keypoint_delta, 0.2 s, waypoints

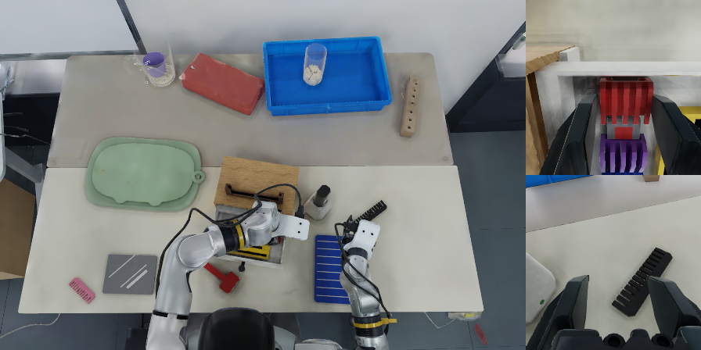R 240 1020 260, 23 44 87, 96 6 -28, 43. L 27 1014 222, 17 98 -3, -18 0 -98, 36. Camera 1085, -1 94 35, 100 1 0

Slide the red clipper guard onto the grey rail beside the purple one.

R483505511547508491530505474 L500500500506500535494500465
